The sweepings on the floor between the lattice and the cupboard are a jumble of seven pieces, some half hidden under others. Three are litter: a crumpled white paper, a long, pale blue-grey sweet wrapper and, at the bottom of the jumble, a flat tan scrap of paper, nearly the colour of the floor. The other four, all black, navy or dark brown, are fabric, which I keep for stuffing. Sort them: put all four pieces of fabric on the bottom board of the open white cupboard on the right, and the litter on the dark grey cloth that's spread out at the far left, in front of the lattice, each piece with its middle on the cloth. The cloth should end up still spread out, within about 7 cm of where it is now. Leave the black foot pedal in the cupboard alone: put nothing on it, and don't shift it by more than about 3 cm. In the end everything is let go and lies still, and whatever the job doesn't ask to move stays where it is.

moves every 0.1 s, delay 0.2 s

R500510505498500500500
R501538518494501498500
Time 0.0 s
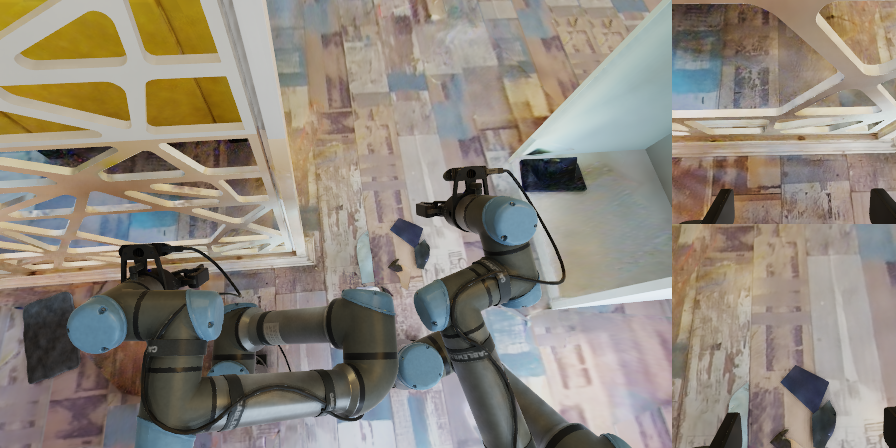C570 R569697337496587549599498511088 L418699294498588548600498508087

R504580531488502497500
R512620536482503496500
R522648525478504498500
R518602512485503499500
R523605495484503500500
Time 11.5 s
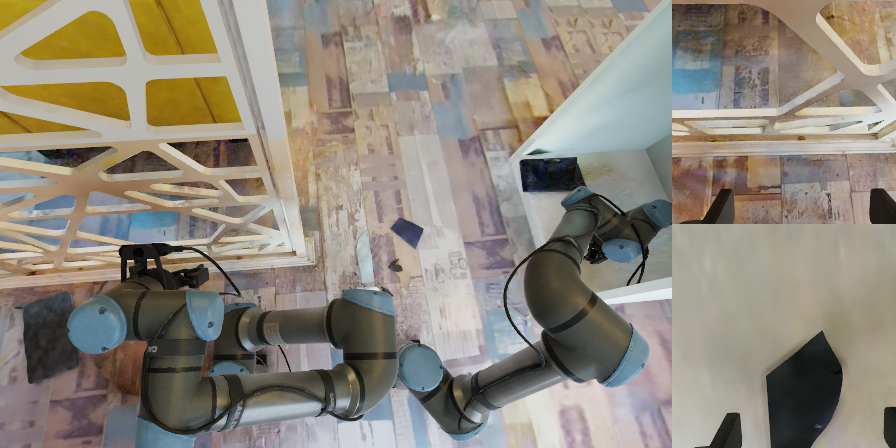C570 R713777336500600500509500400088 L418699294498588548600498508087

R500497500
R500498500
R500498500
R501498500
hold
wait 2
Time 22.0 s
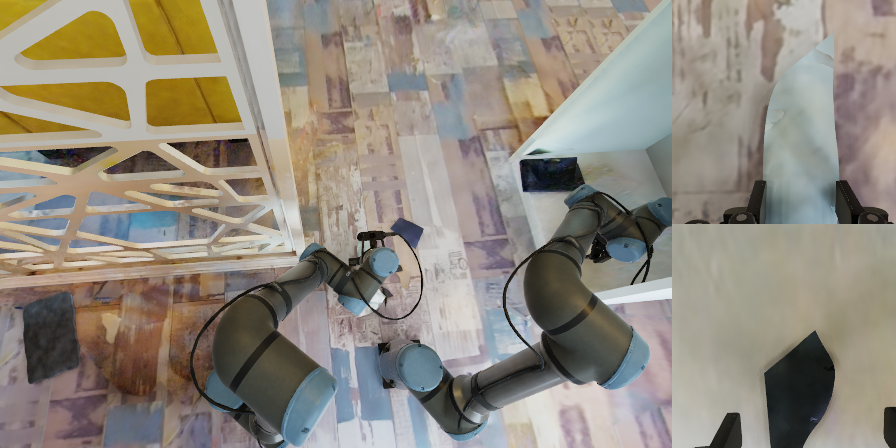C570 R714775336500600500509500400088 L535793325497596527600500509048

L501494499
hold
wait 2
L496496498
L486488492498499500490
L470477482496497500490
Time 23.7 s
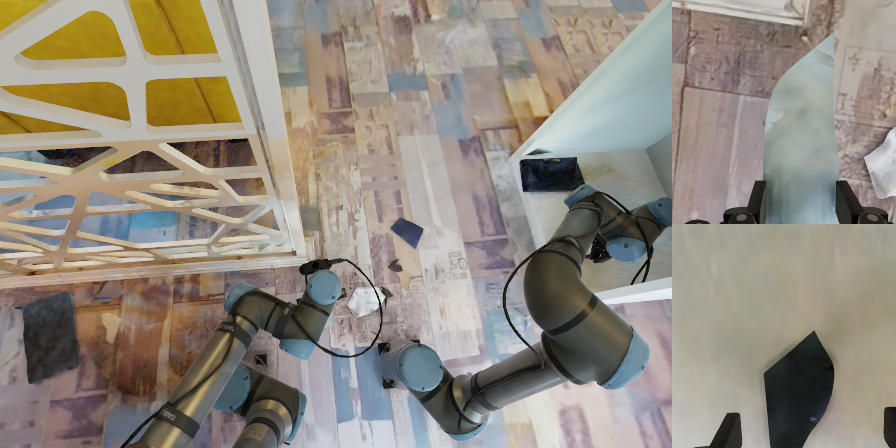C570 R714775336500600500509500400088 L496768283498600504596501526048

L494502488
L499501496
hold
hold
hold
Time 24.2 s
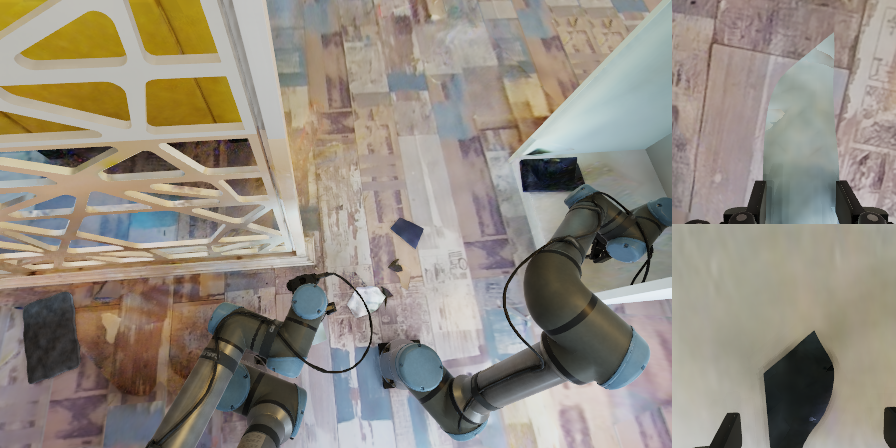C570 R714775336500600500509500400088 L491769274499600500595501530048

L498501501500499500490
L494500506500496500490
L486500514500491500490
L477500521500487500490
L468500527501483500490
L460500529501480500490
L453500530501477501490
L445499529500475501490
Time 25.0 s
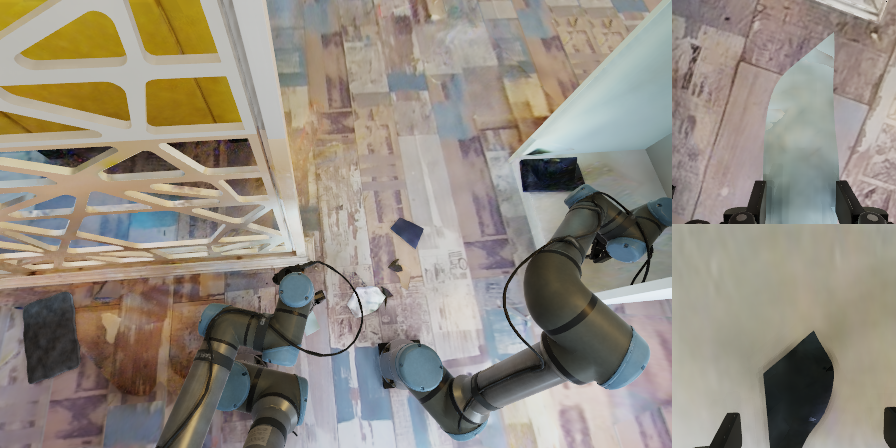C570 R714775336500600500509500400088 L480769283499600501587500549048

L439500525500473501490
L434500521500471500490
L431500515501470501490
L429500508501469501490
L429500501500469501490
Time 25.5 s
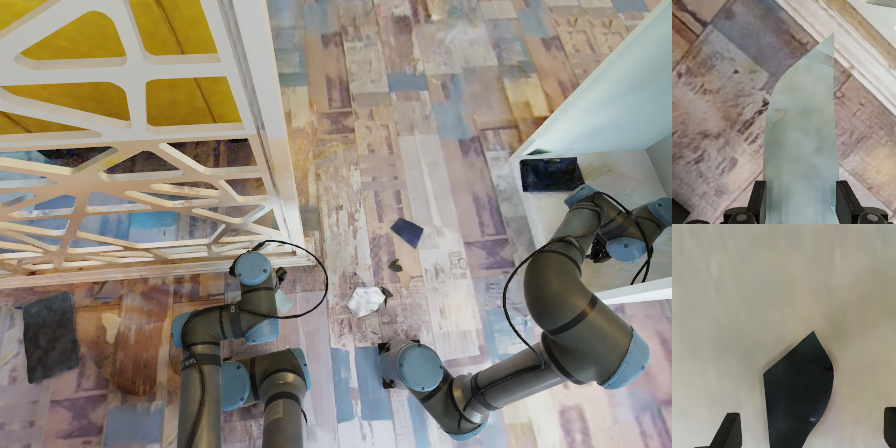C570 R714775336500600500509500400088 L455768292498600501563501578048

L431501494500470500490
L435501489500472501490
L440500484500473501490
L447500481500475501490
L453500479500477500490
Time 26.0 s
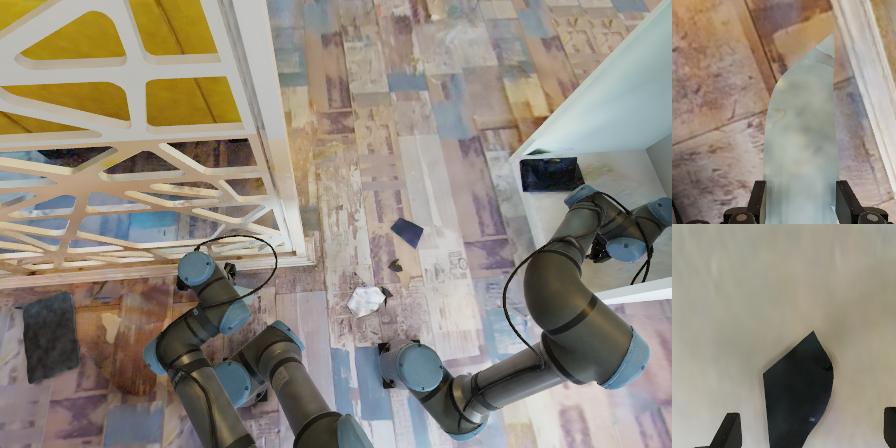C570 R714775336500600500509500400088 L425769291497600500521501598048

L461500479500481501490
L470500481500484500490
L479501485500488500490
L487501491500492500490
L494501496500497500490
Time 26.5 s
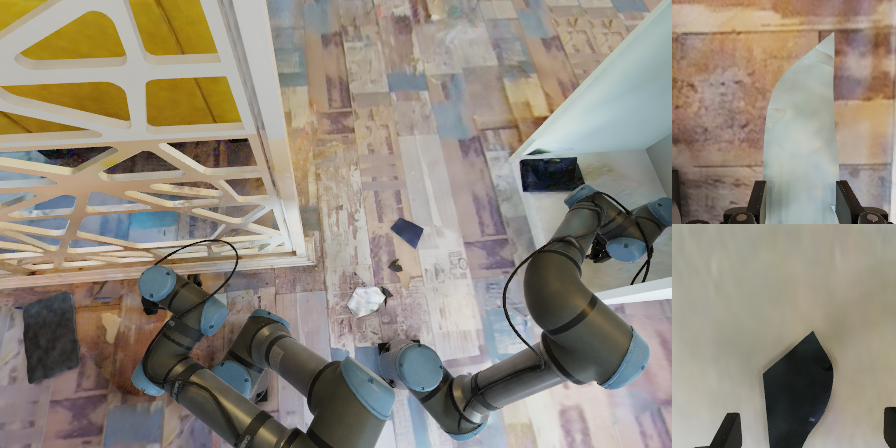C570 R714775336500600500509500400088 L406768281496600499487501599048

L498500499
hold
hold
hold
L497498501
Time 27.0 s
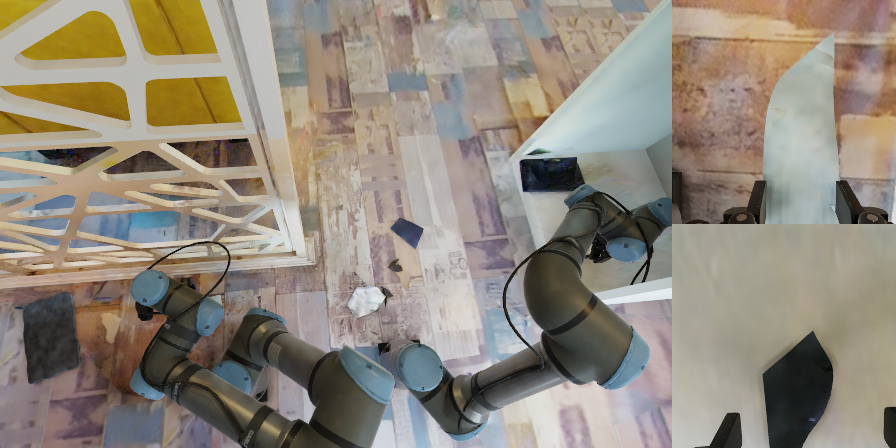C570 R714775336500600500509500400088 L404769280496600499485501599048

L487495504500499501490
L471489508500498502490
L452485512500497503490
L437482514499497504490
L423484516499497505490
L410487516499496505490
L399493515499495505490
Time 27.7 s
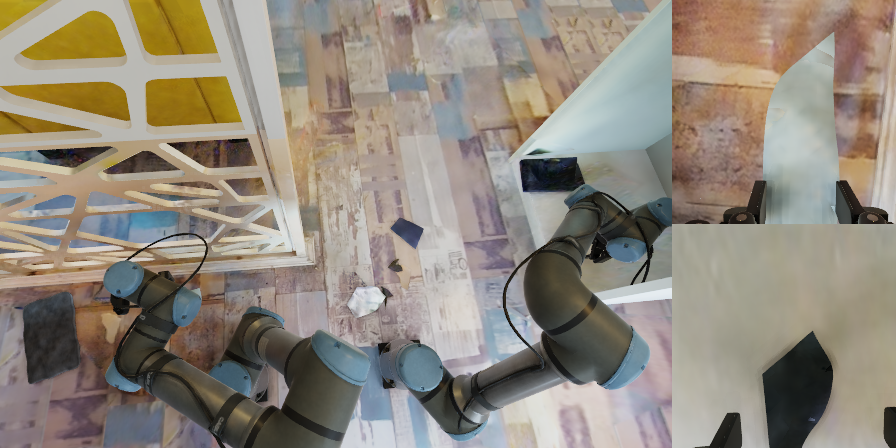C570 R714775336500600500509500400088 L383762285492600498481501598048

L391500513499495505490
L386510510499495506490
L384519506499495506490
L386528501498494506490
L392535496498495505490
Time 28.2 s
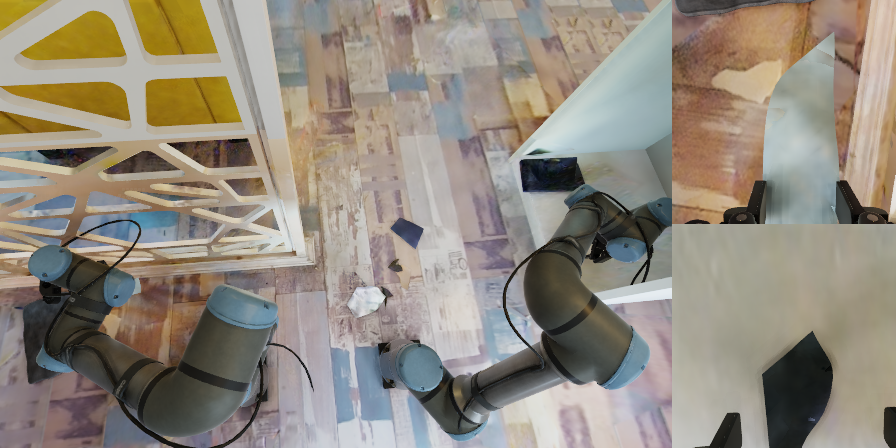C570 R714775336500600500509500400088 L340763289485599496474500597048

L400541492498495505490
L411544489499496505490
L424543488499496504490
L440539488499497503490
L455530490499497502490
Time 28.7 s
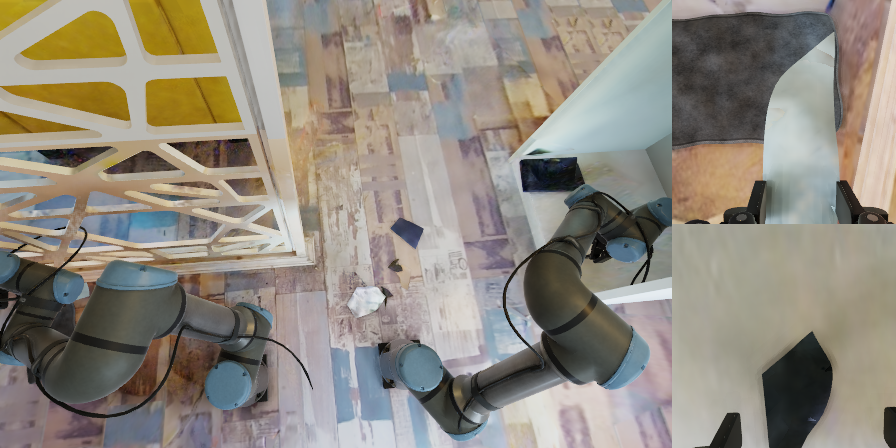C570 R714775336500600500509500400088 L294779286477597492467500594048

L473521493
L487509496
L496503499
hold
hold
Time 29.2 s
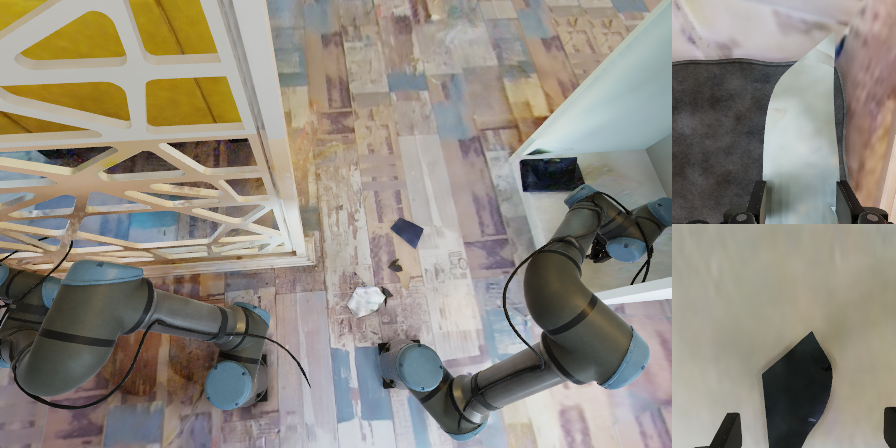C570 R714775336500600500509500400088 L279789283475596490464500593048

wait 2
L498506498
L496511496
L495515495
L496514495
L496513496
L497510497
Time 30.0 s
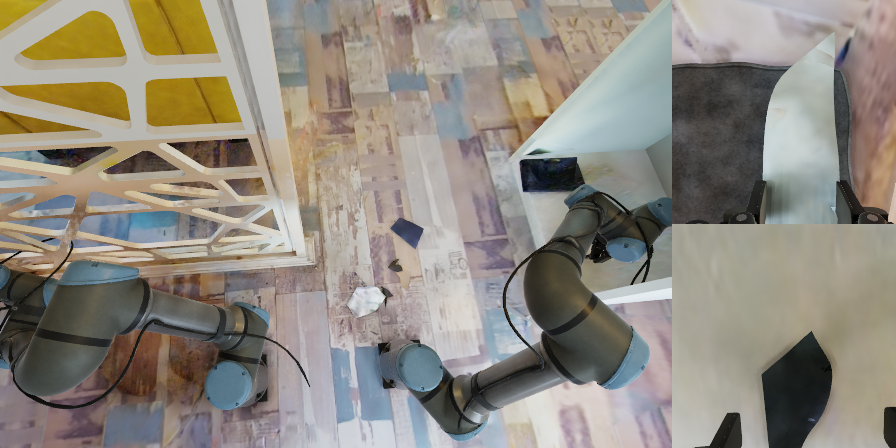C570 R714775336500600500509500400088 L278793281475596490464500593048

L499506498
hold
L500500500500500501528
L500500500500500501528
L501500500500500500528
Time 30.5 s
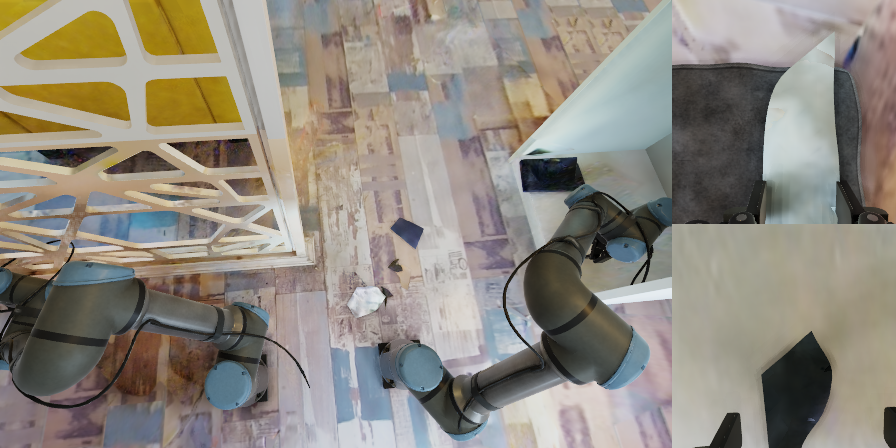C570 R714775336500600500509500400088 L277796280475596490464500593048

L501500500500500500521
L500500500500500500507
hold
hold
hold
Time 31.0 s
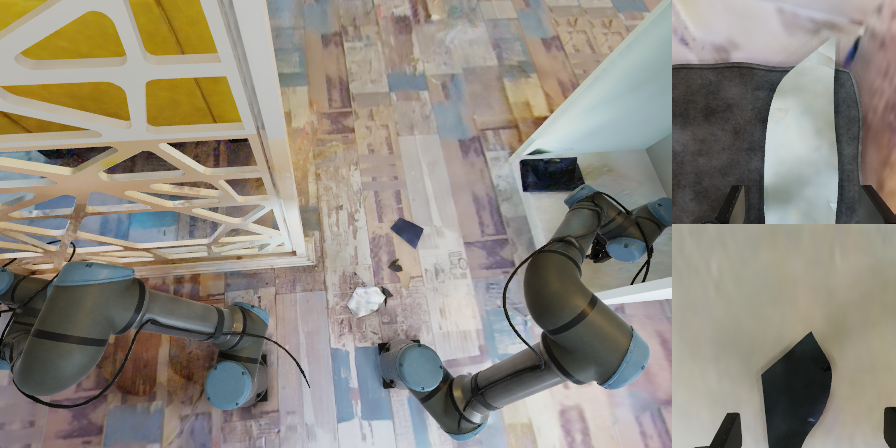C570 R714775336500600500509500400088 L277796280474596490464500593076

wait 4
L500494500
L500488500
L500483500
L500483500
L500483500
L500483500
L500487500
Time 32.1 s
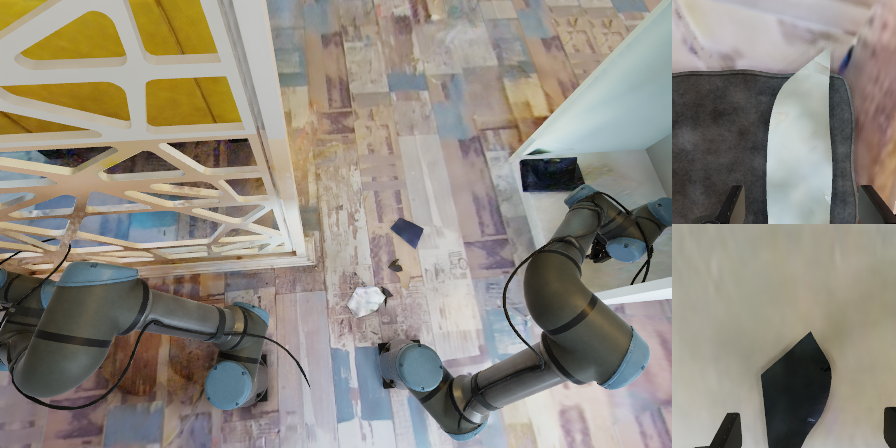C570 R714775336500600500509500400088 L277790280474596490464500593076

L500493500
L500498500
hold
hold
R496500503500498500500
